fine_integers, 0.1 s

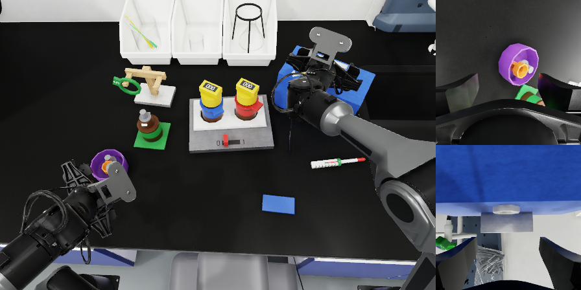R 506 -217 179, 81 -45 -39, 49 87 2, 85. L 205 306 98, 56 22 -80, 69 42 60, 78. Camera -9 4 697, 48 6 -87, 4 -100 -4
50607,-21682,17885,5109,19127,-3171,8548,20492,30553,9811,13420,22920,7035,7801

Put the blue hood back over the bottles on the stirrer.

50690,-21929,17435,5053,19129,-3236,8580,20485,30552,9808,13421,22931,7022,7906
